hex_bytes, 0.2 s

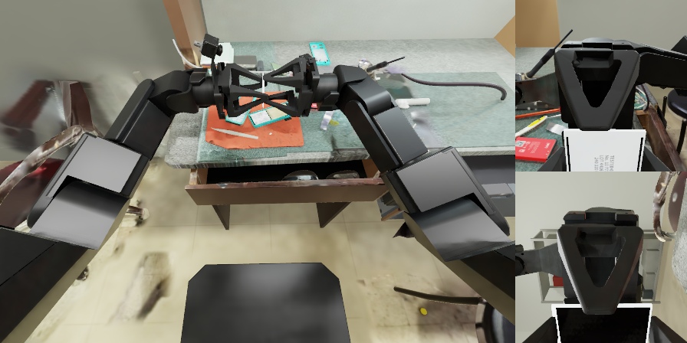R 21 294 361, -100 -1 -2, -1 100 1, 52. L 8 292 357, 100 0 2, 2 0 -100, 43. Base. Camera 429, 0 87 49, 100 0 0

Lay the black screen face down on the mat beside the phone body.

80080080080080080085E800800800800800800A7D800800800
